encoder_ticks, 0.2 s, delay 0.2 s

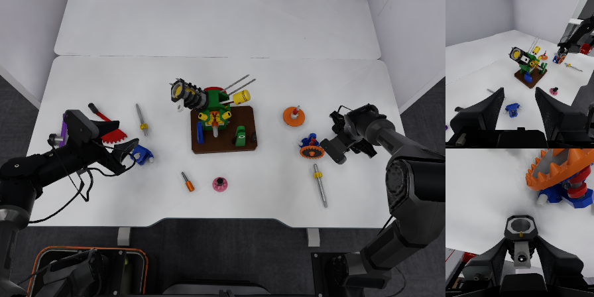R joints -2 109 -61 -30 36 -107, 373 -389 44, 21 -28 -94, 81 59 0, 54. L joints 21 66 -34 -73 53 104, 288 225 236, 65 -58 -49, -67 -75 0, 60. Camera -1 3 849, 39 -1 -92, 1 -100 2
2023,3293,1356,1703,2453,836,54,2285,2794,1666,1216,2649,3229,60

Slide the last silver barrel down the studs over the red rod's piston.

2024,3289,1354,1707,2459,832,13,2285,2794,1666,1216,2649,3229,59
